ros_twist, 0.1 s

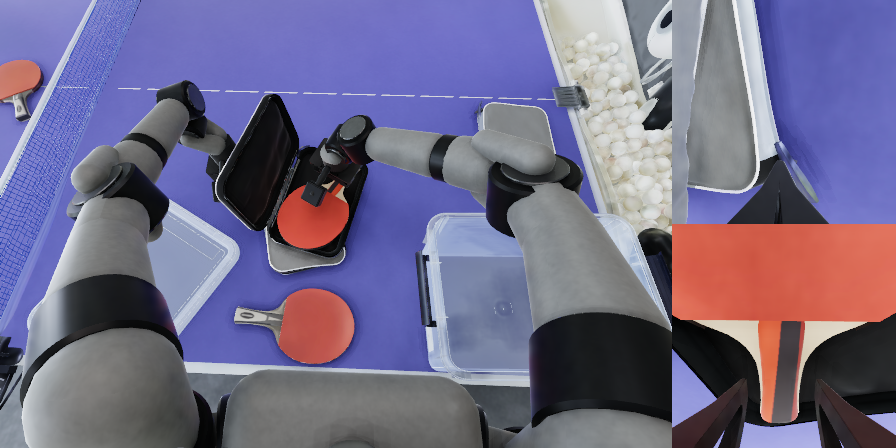R 500 25 72, 18 -9 -98, 50 86 1, 42. L 480 242 66, -7 -24 -97, -10 97 -23, 0. Camera 49 12 775, 42 2 -91, 4 -100 0

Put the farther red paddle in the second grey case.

right_twist: {linear: {x: -0.116, y: -0.005, z: 0.136}, angular: {x: 0.08, y: 0.17, z: 0.25}}
right_gripper: {position: 0.042}
left_twist: {linear: {x: 0.000, y: 0.000, z: 0.000}, angular: {x: 0.00, y: 0.00, z: 0.00}}
left_gripper: {position: 0.000}
